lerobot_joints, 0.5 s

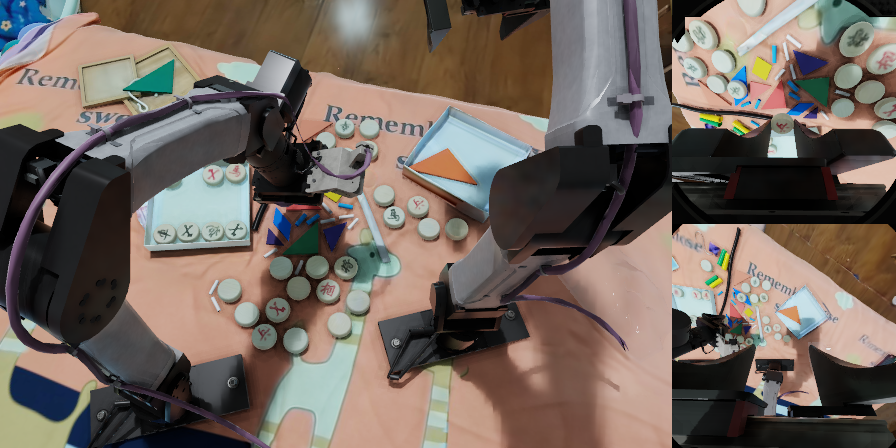R joints -11 86 111 -88 -4 -9, 276 -253 319, 45 -2 -89, -2 -100 1, 87. L joints -39 96 63 -43 14 73, 258 -14 73, 3 -34 -94, -92 37 -16, 35. Camera -123 4 716, 43 -11 -90, -24 -97 0
{"right_j1.pos": -11.4, "right_j2.pos": 86.4, "right_j3.pos": 111.2, "right_j4.pos": -88.0, "right_j5.pos": -4.3, "right_j6.pos": -9.5, "right_grip.pos": 100, "left_j1.pos": -39.1, "left_j2.pos": 96.4, "left_j3.pos": 63.4, "left_j4.pos": -42.8, "left_j5.pos": 14.2, "left_j6.pos": 72.6, "left_grip.pos": 41}

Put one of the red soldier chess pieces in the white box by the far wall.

{"right_j1.pos": -11.4, "right_j2.pos": 86.4, "right_j3.pos": 111.2, "right_j4.pos": -88.0, "right_j5.pos": -4.3, "right_j6.pos": -9.5, "right_grip.pos": 100, "left_j1.pos": -24.6, "left_j2.pos": 90.8, "left_j3.pos": 58.3, "left_j4.pos": -40.1, "left_j5.pos": 13.8, "left_j6.pos": 82.5, "left_grip.pos": 0}
